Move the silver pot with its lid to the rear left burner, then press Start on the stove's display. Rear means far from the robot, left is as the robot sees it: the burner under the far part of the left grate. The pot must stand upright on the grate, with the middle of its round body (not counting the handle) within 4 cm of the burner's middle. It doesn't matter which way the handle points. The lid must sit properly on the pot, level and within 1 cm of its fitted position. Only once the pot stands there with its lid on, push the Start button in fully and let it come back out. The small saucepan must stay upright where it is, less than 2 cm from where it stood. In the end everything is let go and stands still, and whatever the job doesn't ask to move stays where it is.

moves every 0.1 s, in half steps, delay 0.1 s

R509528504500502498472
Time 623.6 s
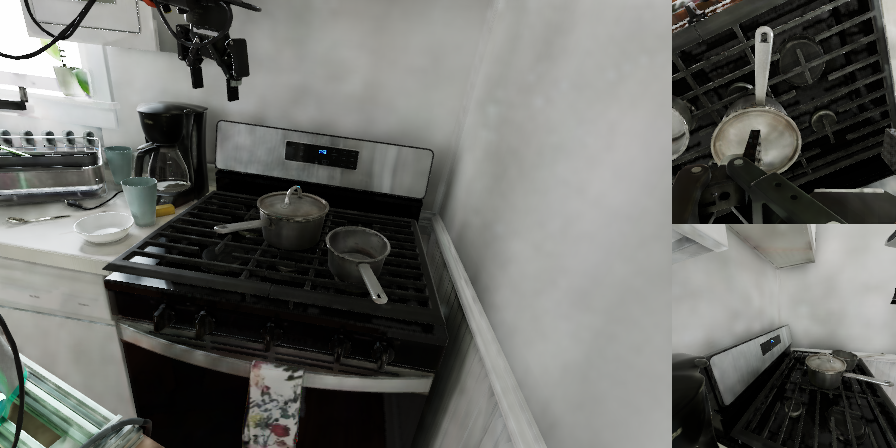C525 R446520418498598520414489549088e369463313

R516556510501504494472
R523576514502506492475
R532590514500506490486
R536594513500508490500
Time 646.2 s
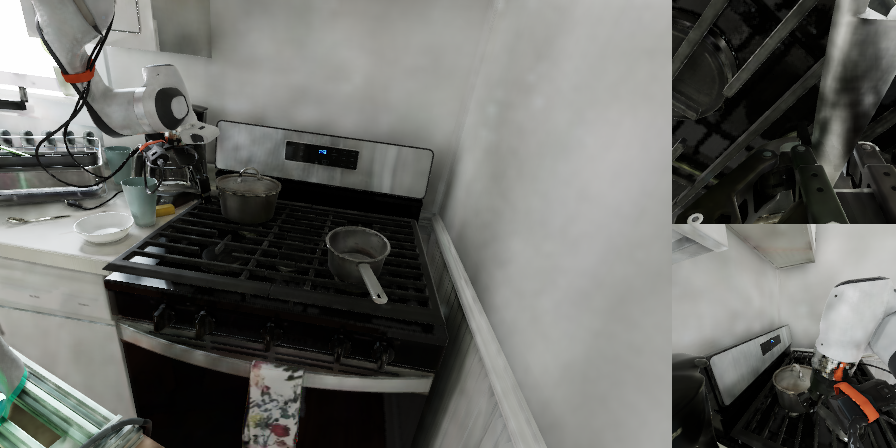C525 R419595473519597516442498582024e384466369

R504506509501500496490
R504508509499500496490
R506508510
R506506508
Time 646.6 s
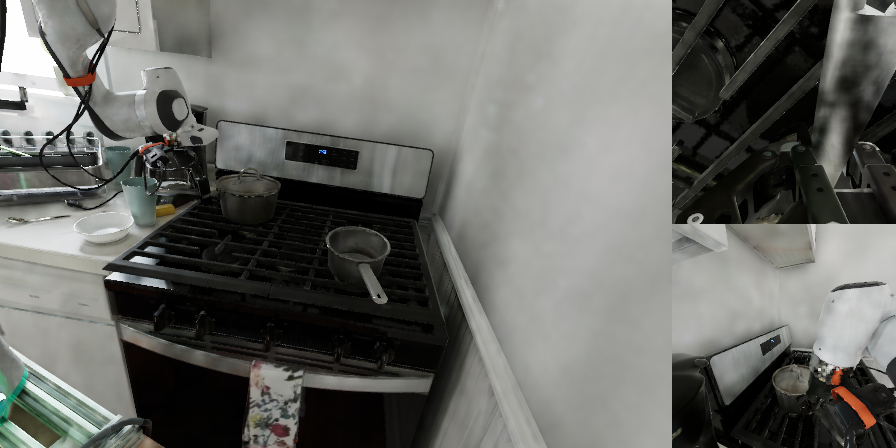C525 R419597473521597515442499582023e384467370

R507504506
R505504503
R506504501
R506504501
R506504501
R506504501
R506504501
R506502501500498500540
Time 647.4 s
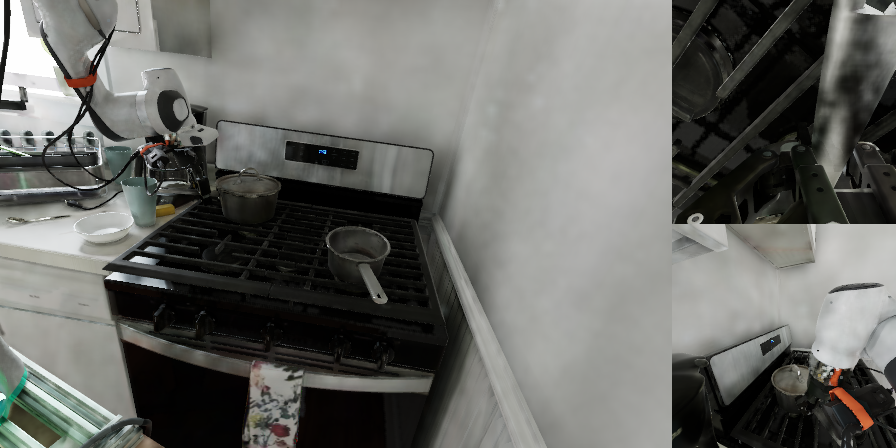C525 R419597474521597515443500582023e385467371

R504500501500498500540
R504498499500498500540
R503494497500500500536
R497472493500500500526
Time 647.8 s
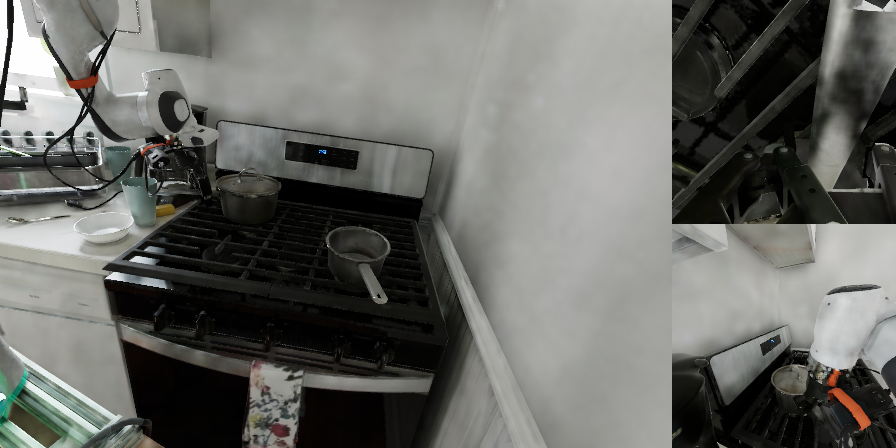C525 R419598475521597515442500582048e385468371

R493452488500500500517
R484412480500500500507
R474374469
R486348472502494499500
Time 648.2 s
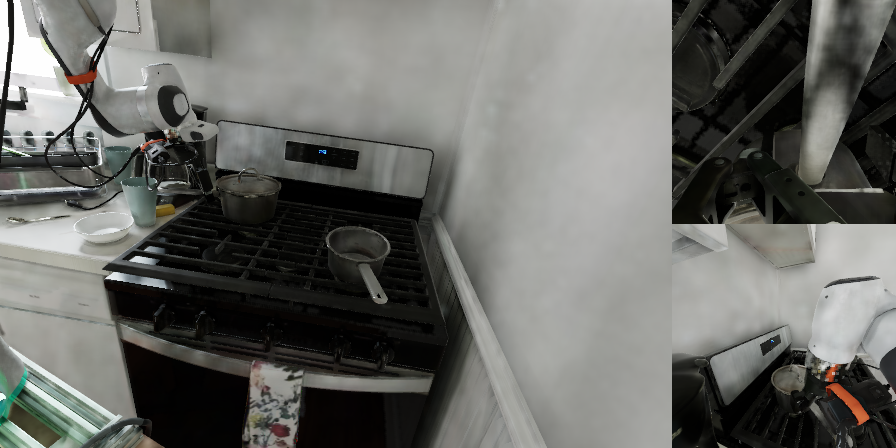C525 R419593476522596515442501582070e384467369

R497336479506488499500
R521366491510482500500
R540402503511478498500
R559432512511478498500
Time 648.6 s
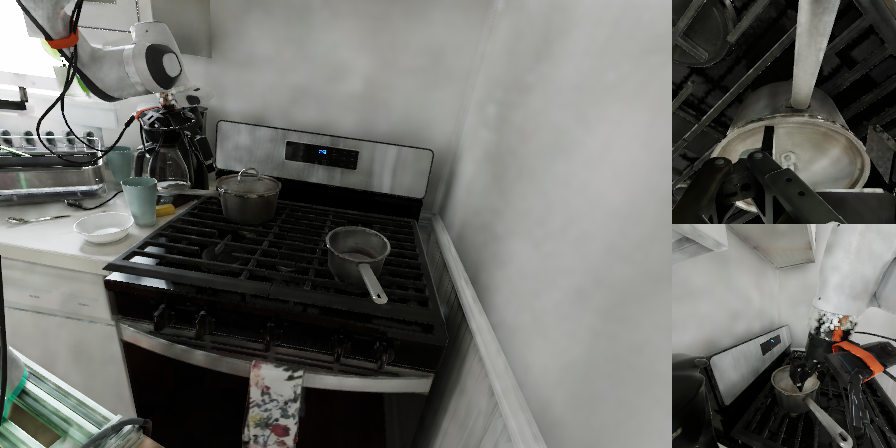C525 R421571477525595520438500579070e381462358

R571454521511476496500
R576462534515474497500
R578466543517474496500
R556480534515480499500
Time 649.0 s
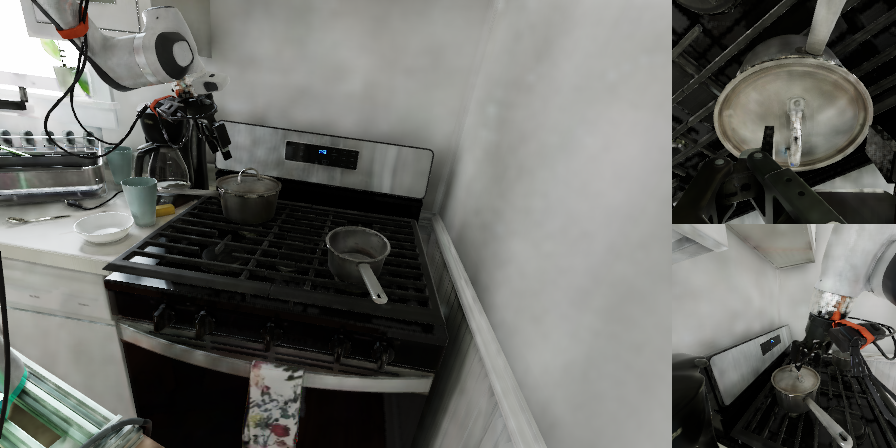C525 R431563480526593527430499571070e382462356

R557482536515480497500
R560480541515478497500
R573474548517476496500
R559480537513482497500
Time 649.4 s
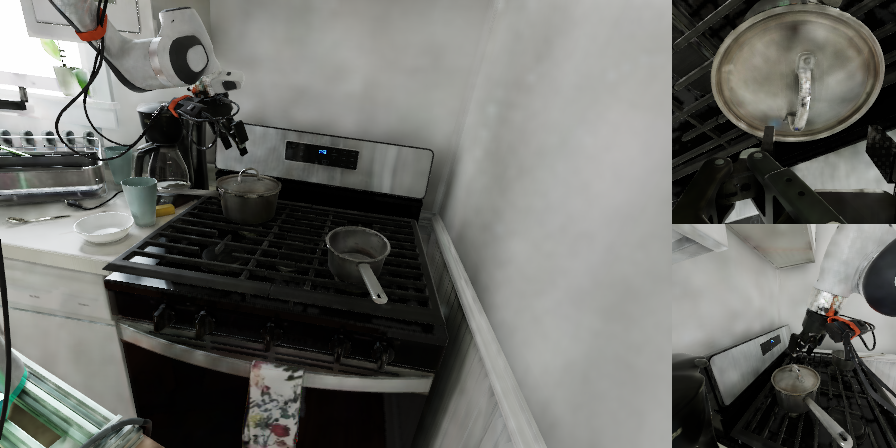C525 R440560485526590535423497564070e384463359

R565484538515482495500
R570488543515480495500
R581488550518478494500
R567490538515484495500
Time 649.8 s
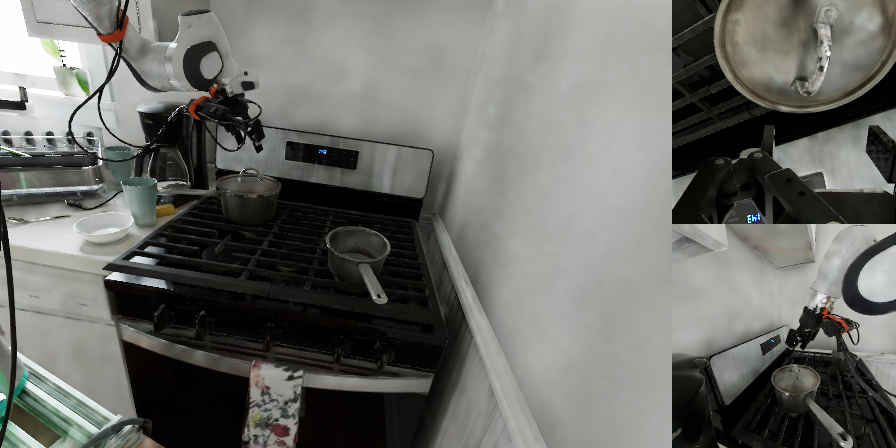C525 R449559491524588542417496556070e387465364

R568496541516482493500
R569502545516480493500
R580504552518478492500
R566502540516486493500
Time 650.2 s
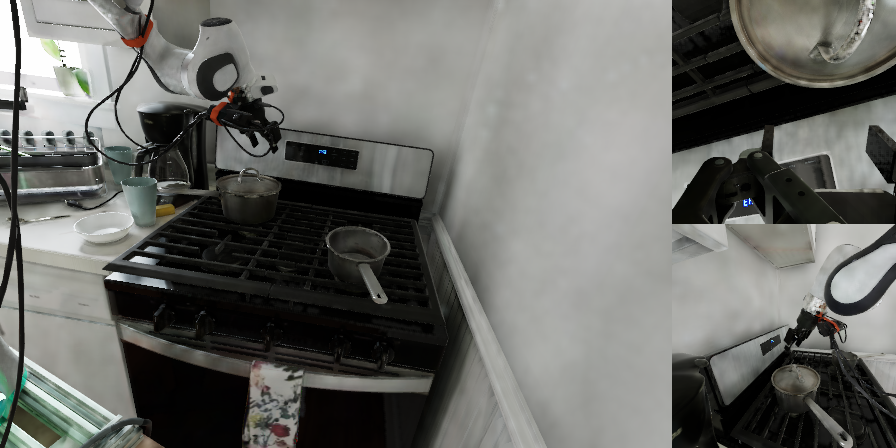C525 R458559497523585548412496548070e391468369

R572506542516486493500
R574510544516484493500
R583512550518482492500
R571506539516488493500
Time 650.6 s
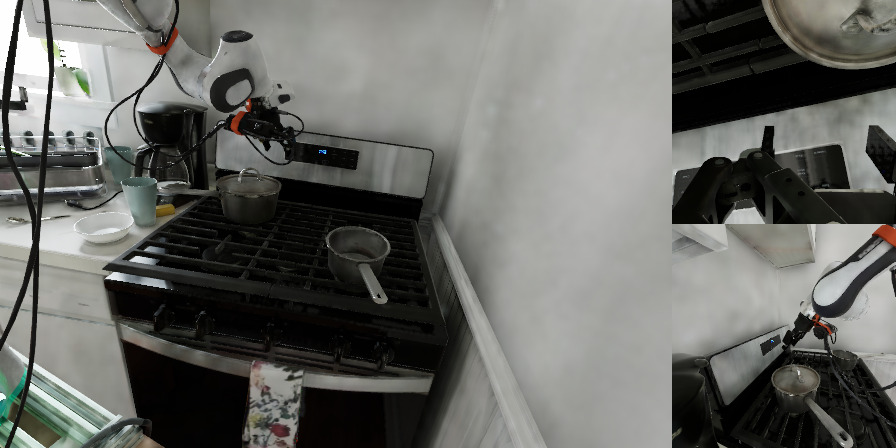C525 R467562502521582554408497540070e397472375

R577510541516488493500
R578510545518486492500
R581508548518484492500
R573504538516488493500
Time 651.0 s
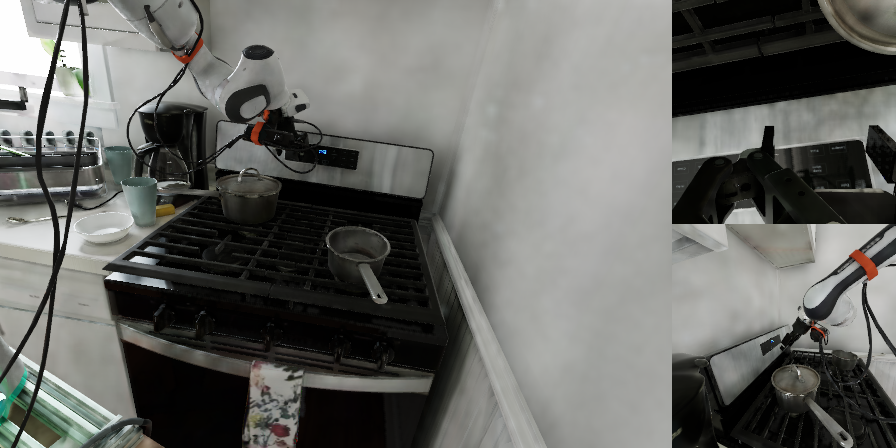C525 R476566508518579559405498532070e405478379

R570502535516490493500
R560498533516490493500
R552496531515490495500
R547494526514492495500
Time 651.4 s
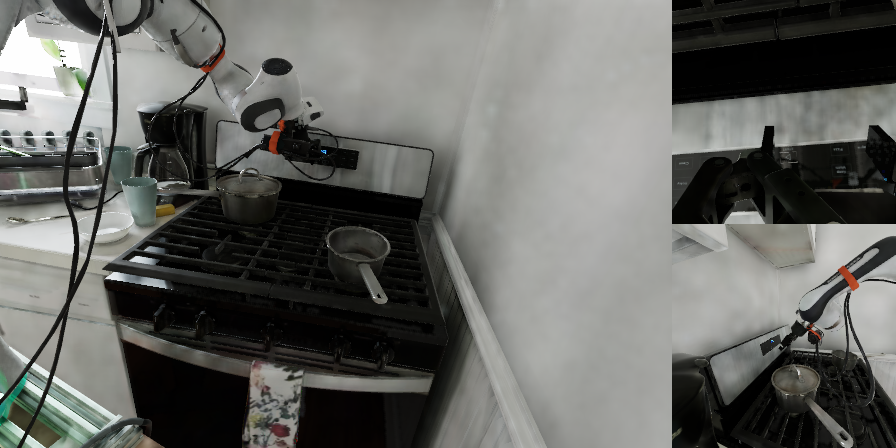C525 R485569513516576563403499526070e413485382

R542492520513494497500
R535490517511496496500
R532488514511496496500
R528486513511496498500
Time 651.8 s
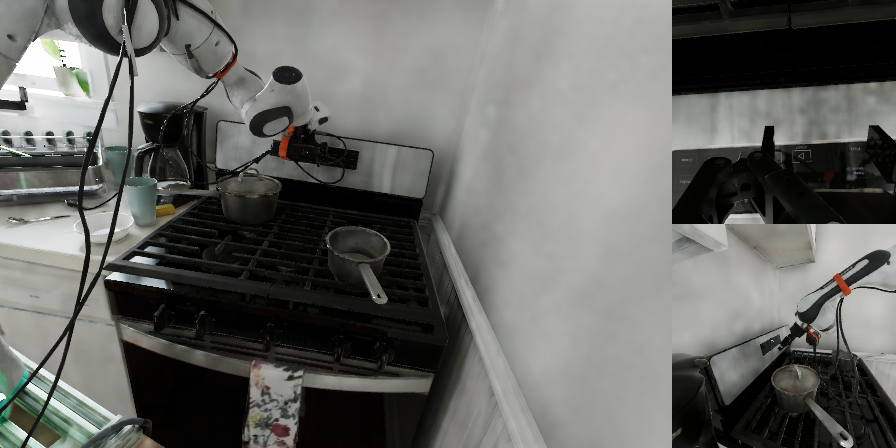C525 R489571515515574565403500523070e417489383

R528486511511496498500
R529488509511496498500
R523486506509498498500
R518486502508498500500
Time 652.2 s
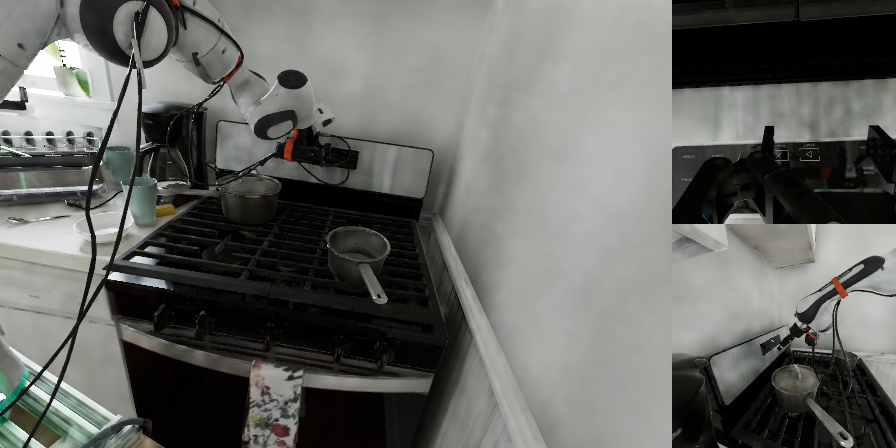C525 R491571517515573567402500521070e419491384

R512482501506500499500
R511482498506500499500
R509480496506500499500
R509482496
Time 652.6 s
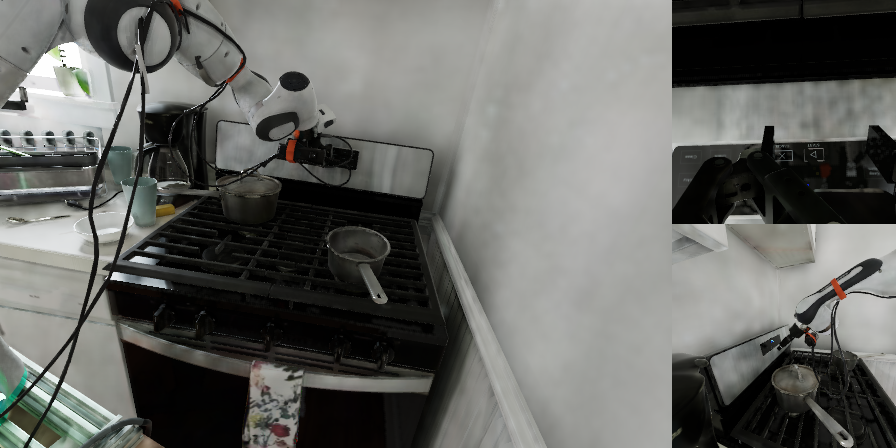C525 R492572518515572567402500521070e420493384

R509482496
R509482496
R509482496
R509482496
R507484496
R505488495
R503494495
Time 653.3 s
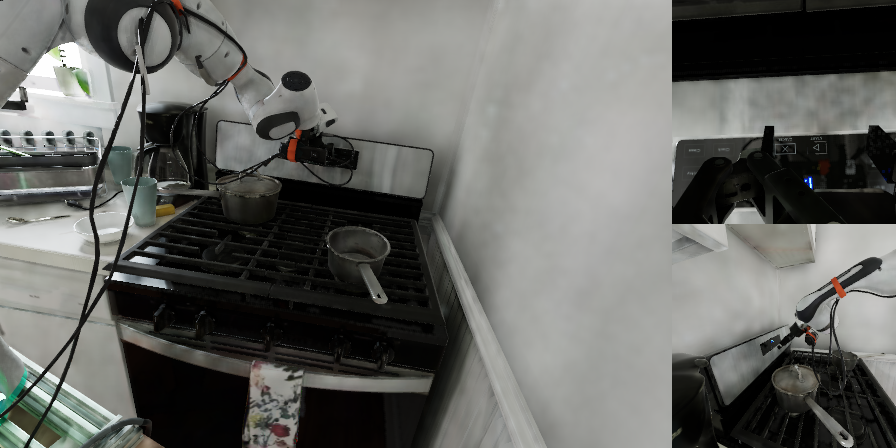C525 R493570518514571569402500521070e420492384

R499496496
R499496498
R499496498
R499496498
R499496498
R499496498
R499496496
R499496496
R499496496
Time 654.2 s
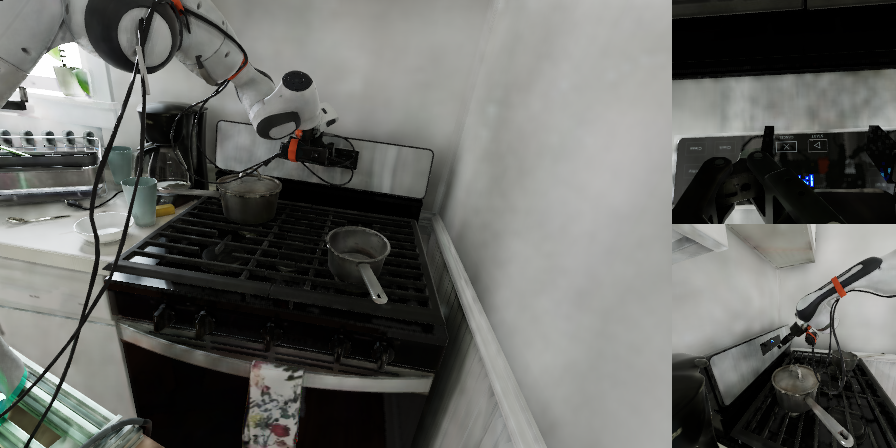C525 R493570518514571569402499521070e420492384

R499498496
R499498496
R499498496
R499498496
R499502504500500500460
R499504512500500500460
R501508521500500500460
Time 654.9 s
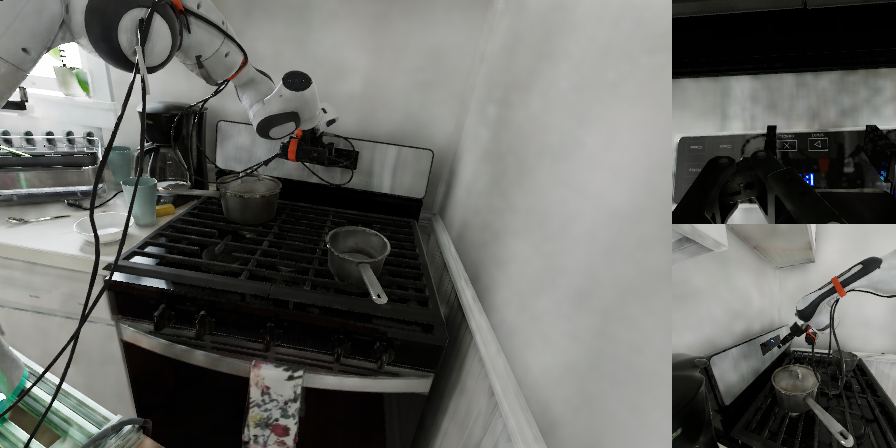C525 R493570518514570570402499521061e420493384

R502512527500500500460
R504516534498500500460
R505520538498500500465
R507520539498502500475
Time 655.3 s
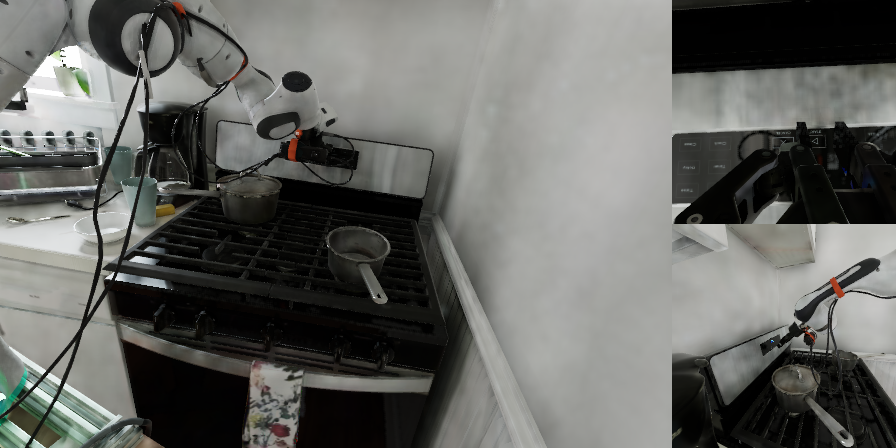C525 R493570520514570570402499520019e420494385

R507522539496502499486
R510520535
R509518533
R509516525
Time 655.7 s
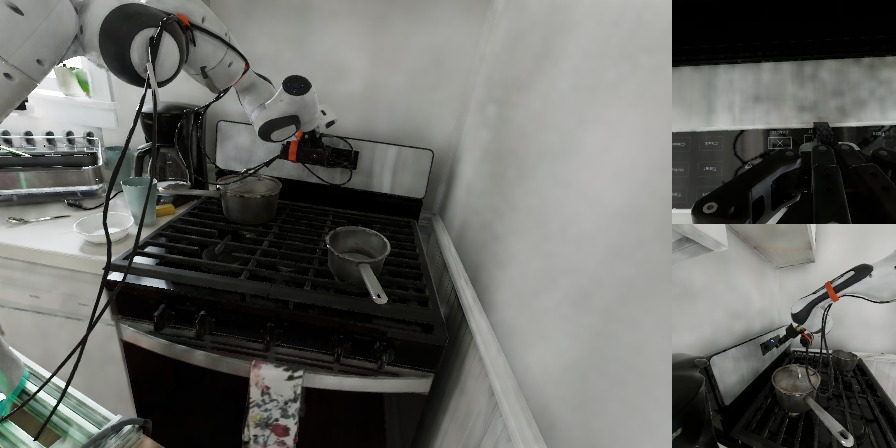C525 R493571525515569571402500520000e421497388

R509514523
R509514521
R508514518494500501500
R508516520494500501500
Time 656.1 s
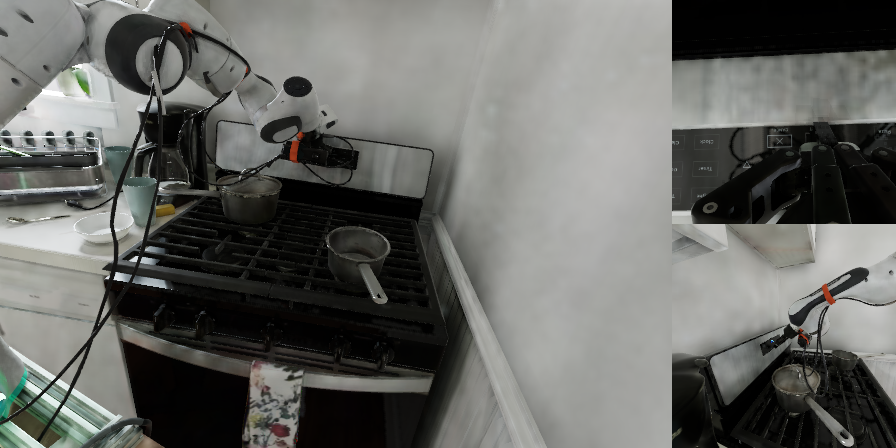C525 R494571527515569571402500520000e421500390

R507516522494502501500
R506516520494502501500
R505516515494502501500
R504514511494502501500
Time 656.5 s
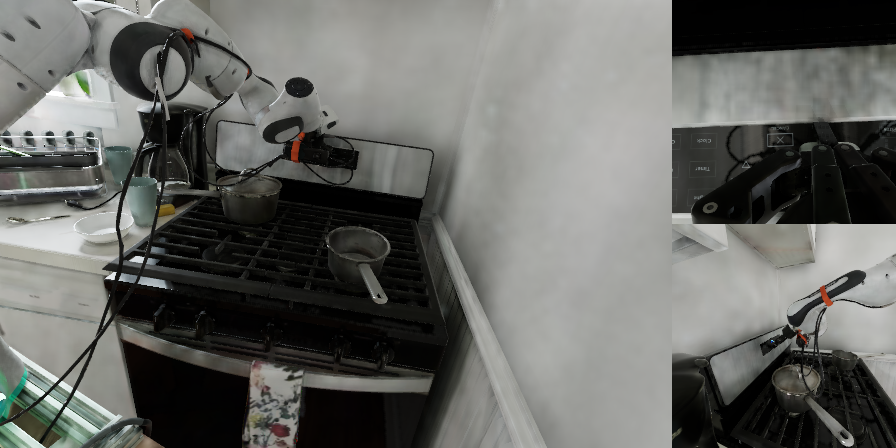C525 R494572529514569571402499520000e421502392

R500500500500500500500
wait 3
R497500493498500500500
R497500487496500501500
R495500485494500501500
R492504482494500501500
R489510477494500501500
R488512474492500500500
R489512477494500501500
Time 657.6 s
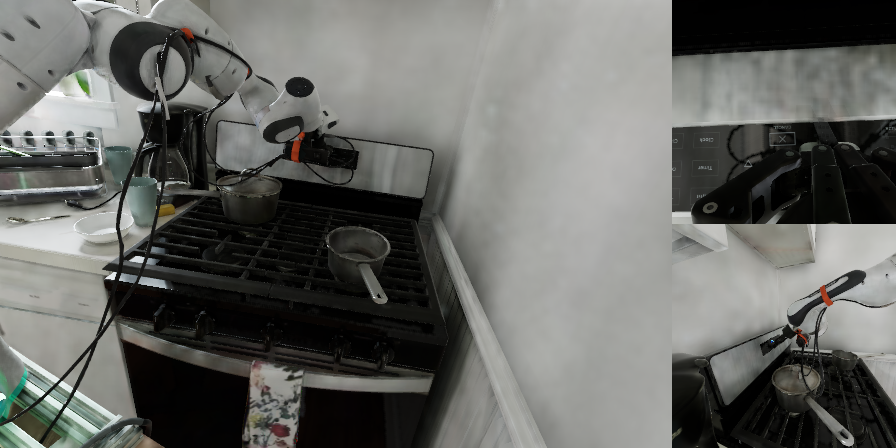C525 R494572529514569571402499521000e421502392

R491510479494500501500
R492506480
R492504480
R494504482
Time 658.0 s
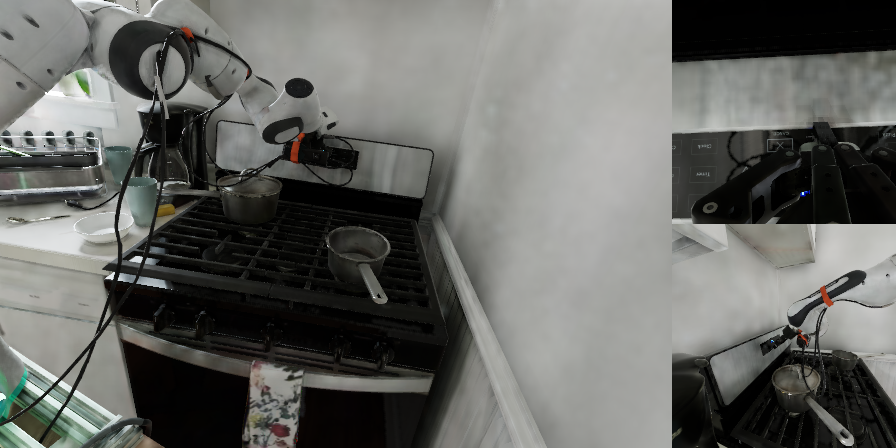C525 R494573528514569571402499520000e421501391

R494504482
R494504482
R494504482
R494504482
R494502482
R495502486
R498500491
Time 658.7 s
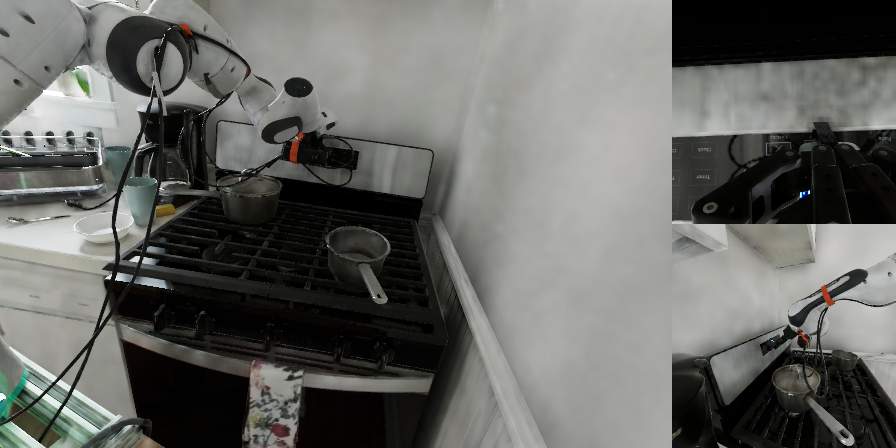C525 R493573527514570570402499520000e420500391

R499502494
R501502496
hold
hold
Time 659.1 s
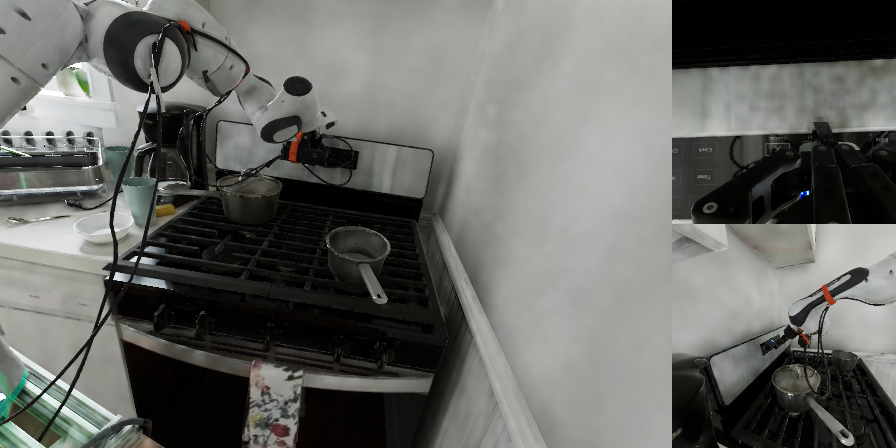C525 R493573526514571569402500520000e420500390

R501502502
R503504507
R502504509
R503504513
R502506517
R503506521
R503506523
R504506528
R505506530
R507508532
R509510533
